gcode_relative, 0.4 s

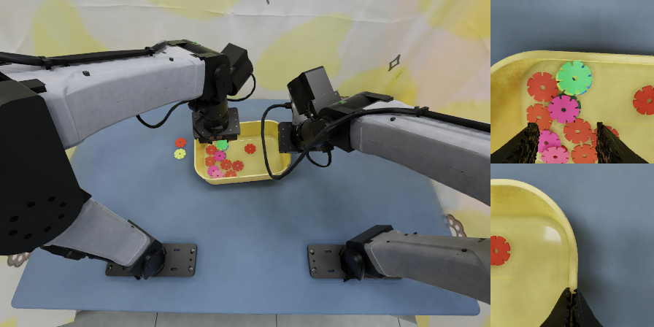R 278 -93 64, 39 19 -90, 11 -98 -16, 3. L 283 85 75, 14 6 -99, 14 -99 -4, 42. Camera -13 7 538, 44 2 -90, 1 -100 -2

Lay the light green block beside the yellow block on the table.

T1 G91 G1 X0.0 Y0.0 Z0.0 A0.0 B0.0 C0.0 S0.0
T2 G91 G1 X-0.9 Y-1.7 Z-1.1 A0.2 B0.0 C-0.8 S41.0
